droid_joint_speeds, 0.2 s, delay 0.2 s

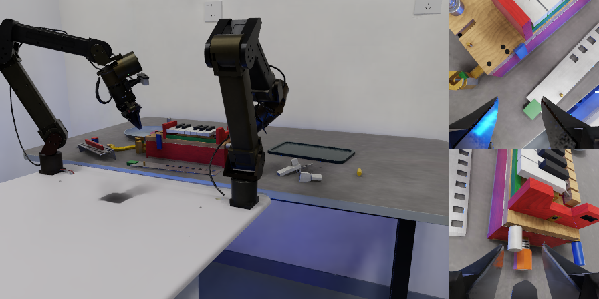R joints 2 65 31 -22 -43 -87, 255 -182 94, 37 69 -62, 86 -1 50, 37. L joints -49 65 51 -52 -11 -5, 191 133 128, 38 -18 -91, -65 -75 -12, 42. Camera -817 -631 371, 88 40 -26, 41 -91 -1

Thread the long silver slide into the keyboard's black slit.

[0.24, -0.23, 0.21, -0.11, 0.16, 0.60, 0.56, 0.26, 0.07, -0.07, -0.06, 0.33, 0.81, 0.51]
